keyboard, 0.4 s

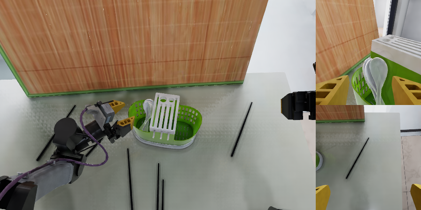R 365 534 263, -1 87 49, 100 -1 4, 93. L -100 670 304, 82 4 58, 58 -3 -82, 49. Camera 849, -1 90 44, 100 1 0

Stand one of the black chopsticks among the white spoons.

L> a18 r1 w49 k6 q7 j6 x1
